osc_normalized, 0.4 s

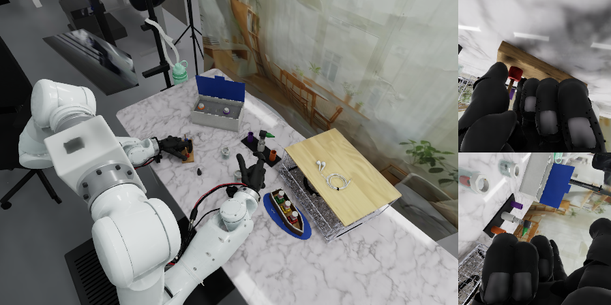R 408 -53 228, 25 95 21, -90 15 41, 57, tips -15 -110 196, 7 -171 202, 11 -119 114, 15 -111 103, 21 -115 96. L 311 237 26, 32 -61 -72, 88 47 0, 27, tips -28 138 200, -21 163 200, -11 118 119, -7 114 105, 2 117 92. Camera 42 -428 964, 37 47 -80, 79 -61 0

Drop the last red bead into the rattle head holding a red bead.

[0.000, 0.000, 0.000, 0.000, 0.000, 0.000, -0.30, 0.000, 0.000, 0.000, 0.000, 0.000, 0.000, 0.000, 0.000, 0.000, 0.000, 0.000, 0.000, 0.000, 0.000, 0.000, -0.001, 0.002, 0.000, 0.000, 0.000, 0.000, 1.00, 0.033, 0.030, -0.013, 0.023, -0.039, -0.016, 0.000, 0.000, 0.000, 0.000, 0.000, 0.000, 0.000, 0.000, 0.000]
